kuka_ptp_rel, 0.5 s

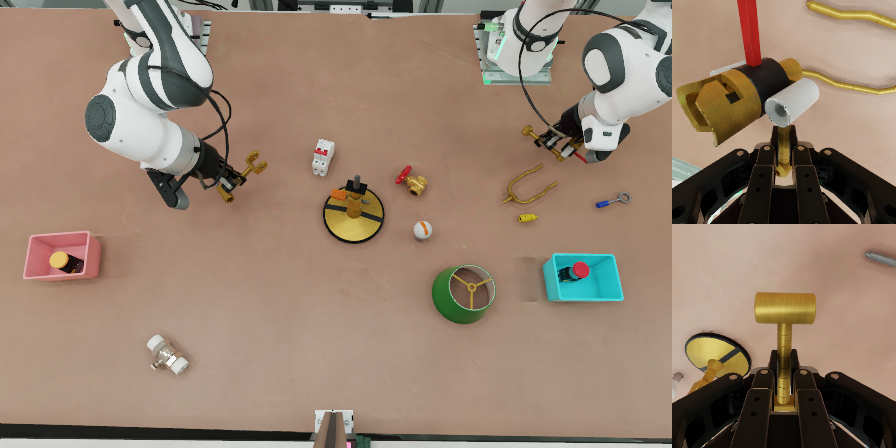R joints 22 11 2 -125 34 134 51, 470 -224 163, -14 38 -91, -79 -60 -13, 13. L joints 55 -6 -51 -162 -25 142 -19, 303 530 68, -19 -19 -96, 71 -70 0, 13. Camera 889 6 1027, -34 -1 -94, -1 100 0

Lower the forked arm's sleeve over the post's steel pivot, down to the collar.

R: PTP_REL {A1 -3.98, A2 2.49, A3 5.30, A4 6.36, A5 17.11, A6 -10.55, A7 -27.98}
R: GRIP(0.0)
L: GRIP(0.4)
